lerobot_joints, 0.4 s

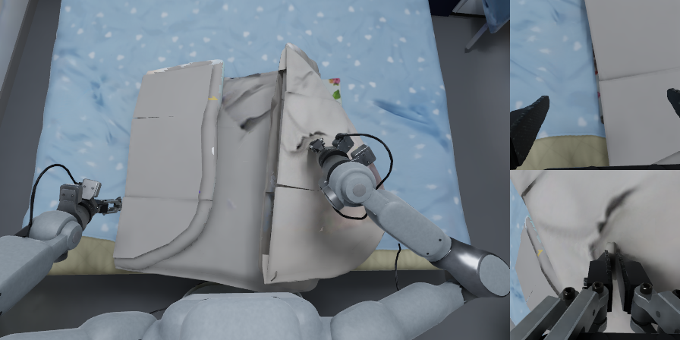R joints 0 24 -23 127 153 16 80, 490 -207 429, 56 10 -82, -61 -62 -49, 10. L joints 65 46 3 -131 -117 10 -9, 357 412 341, 43 5 -90, -14 -98 -12, 97. Camera 145 -1 1367, 27 -4 -96, -1 -100 4
{"right_j1.pos": -0.4, "right_j2.pos": 23.7, "right_j3.pos": -22.7, "right_j4.pos": 127.0, "right_j5.pos": 152.5, "right_j6.pos": 15.7, "right_j7.pos": 79.8, "right_grip.pos": 10, "left_j1.pos": 65.5, "left_j2.pos": 45.9, "left_j3.pos": 3.4, "left_j4.pos": -130.6, "left_j5.pos": -117.5, "left_j6.pos": 9.6, "left_j7.pos": -8.6, "left_grip.pos": 96}

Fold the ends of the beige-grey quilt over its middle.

{"right_j1.pos": -1.9, "right_j2.pos": 32.1, "right_j3.pos": -27.5, "right_j4.pos": 124.9, "right_j5.pos": 147.6, "right_j6.pos": 21.0, "right_j7.pos": 80.7, "right_grip.pos": 0, "left_j1.pos": 65.5, "left_j2.pos": 45.9, "left_j3.pos": 3.4, "left_j4.pos": -130.6, "left_j5.pos": -117.5, "left_j6.pos": 9.6, "left_j7.pos": -8.6, "left_grip.pos": 96}
